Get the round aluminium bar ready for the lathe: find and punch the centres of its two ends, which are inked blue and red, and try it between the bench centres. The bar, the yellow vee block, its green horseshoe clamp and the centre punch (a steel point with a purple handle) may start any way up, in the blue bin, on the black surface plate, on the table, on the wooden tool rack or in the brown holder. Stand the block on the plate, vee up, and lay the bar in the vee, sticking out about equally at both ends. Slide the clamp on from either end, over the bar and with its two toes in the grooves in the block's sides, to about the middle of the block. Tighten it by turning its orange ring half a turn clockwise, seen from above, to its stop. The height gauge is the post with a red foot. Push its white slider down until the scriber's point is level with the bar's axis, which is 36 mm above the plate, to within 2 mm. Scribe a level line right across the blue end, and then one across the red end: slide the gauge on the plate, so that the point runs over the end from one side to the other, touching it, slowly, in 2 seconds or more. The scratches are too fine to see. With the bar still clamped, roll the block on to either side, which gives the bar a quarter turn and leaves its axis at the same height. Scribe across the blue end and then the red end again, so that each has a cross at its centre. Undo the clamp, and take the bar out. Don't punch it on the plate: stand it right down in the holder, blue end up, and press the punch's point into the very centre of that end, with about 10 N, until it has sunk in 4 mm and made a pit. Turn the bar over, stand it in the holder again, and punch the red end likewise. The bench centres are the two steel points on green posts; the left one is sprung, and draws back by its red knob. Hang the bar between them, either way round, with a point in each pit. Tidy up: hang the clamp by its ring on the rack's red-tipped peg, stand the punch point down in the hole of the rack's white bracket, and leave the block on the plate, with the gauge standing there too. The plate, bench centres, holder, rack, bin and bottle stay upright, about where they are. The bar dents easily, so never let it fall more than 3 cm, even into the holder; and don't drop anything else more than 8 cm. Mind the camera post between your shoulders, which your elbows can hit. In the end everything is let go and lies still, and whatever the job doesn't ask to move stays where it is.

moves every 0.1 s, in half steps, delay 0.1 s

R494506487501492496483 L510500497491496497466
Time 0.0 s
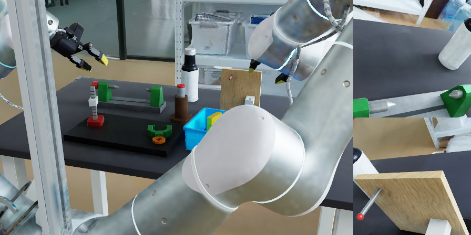C523 R566602560469564571592539505085e589506417 L435605598564567538573463442085e316522503

R486512475501484491483 L520500496483492493467
R477522455502474487490 L532496496473490488480
R470530440501466483500 L542498493463486485500
R460536423505458482500 L554496491452480482500
R455540412508450479500 L567494487444478482500
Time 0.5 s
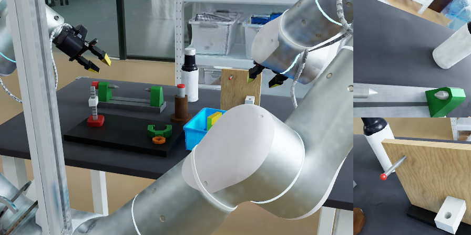C523 R561606552462566565593526528068e593509412 L441606596567569527573442464053e319521505

R450546403508446479500 L570494488443478485500
R450542403508444480500 L571494492441476486500
R456534416508452487500 L569496492440476490500
R465526430510462491500 L568498490439478493500
R473520448508472491500 L567496493440478496500
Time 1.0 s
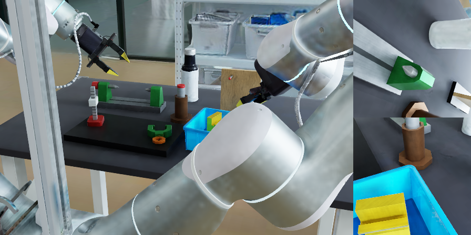C523 R549616531448570549572504570068e602514399 L458605591573568503566428521053e330519509

R478518459504480494500 L566498495439476499500
R488510477501490497500 L568498495440476503500
R494504489 L567500493439478505500
R497502497 L569500492439480507500
R497502497 L568500497440480509500
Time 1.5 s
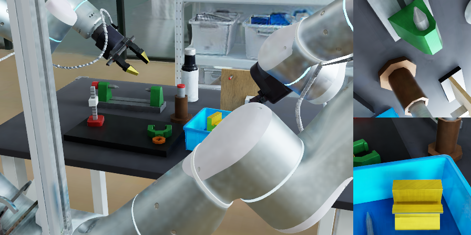C523 R546618525445571545563500578068e603515396 L474604587574563479556458572053e345521515

R496502495 L560502497449484512500
R496502495 L552502498458486512500
R499502496 L539500502469490508500
L526502502479494507500
L514502504490496503500
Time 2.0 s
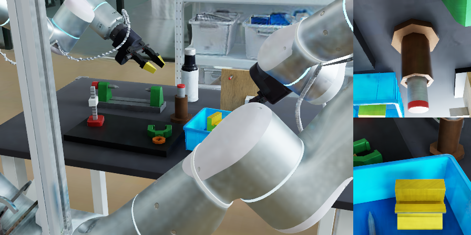C523 R546619524445571545563500578068e603515396 L486604585573558464547497588053e358525520

L506500504
hold
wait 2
R490504508 L510508497
R480508517 L518516492
R465518528 L530528482
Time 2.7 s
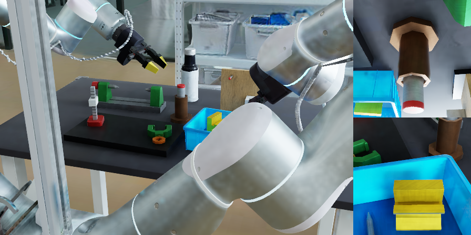C523 R545619525445571545563500577068e603515398 L488605586573558464545499589053e360526521

R455522538500496500500 L539536477
R444536548 L552546466
R439542560 L562552463
R450544546 L553544464
R466540530 L543534469
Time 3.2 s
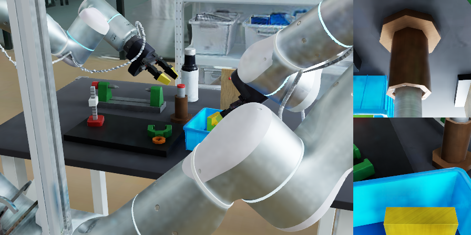C523 R533626534444570544562500578068e600517414 L498614582573558464545499589053e366530523

R481528525 L531522479
R487520523 L524516484
R492514520 L519512488
R495508518 L515510489
R501502515 L510504492
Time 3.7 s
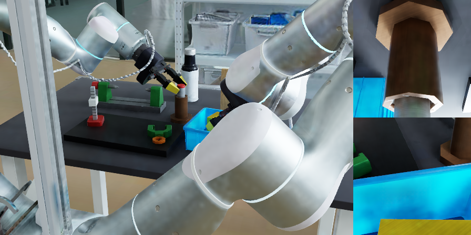C523 R528632537444571543561501579068e597519424 L504620578573558463545500589053e370533524

R504498511 L505500496
R506496511502500499460 L501498497498500501460
R506496511502500499460 L501498497498500501460
R502496508500500500460 L502498499500500500462
R501498504500500500460 L502500499500500500475
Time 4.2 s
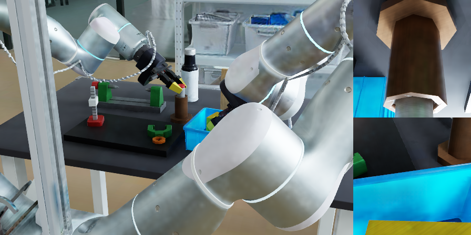C523 R528633538444571543561500579056e597520426 L505620577573558463545500589026e370533525

R501498504500500500460 L502500499500500500475
L502500499500500500475
hold
hold
hold
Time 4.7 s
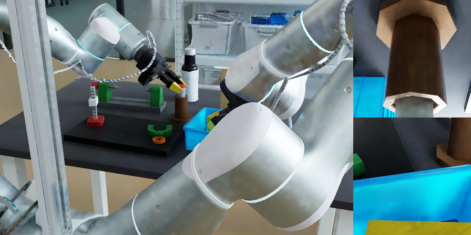C523 R528632539444571543561500579056e597519425 L505620577573558463545500589026e371533525

hold
R500482500
R500464500
R497418503520482485490
R492384502539462471490
R477374495541456466490
R469380489539458464490
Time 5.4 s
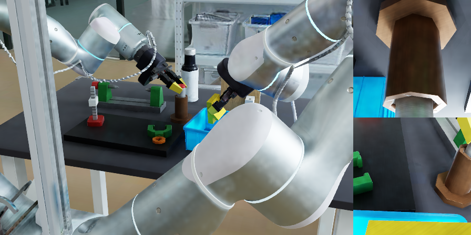C523 R528616540446571545545479587056e596514417 L505620577573558463545500589026e371533525

R452388488538456462490
R439396488538456462490
R422412487538456462490
R409424485536454461490
R396450483533454460490 L500490500
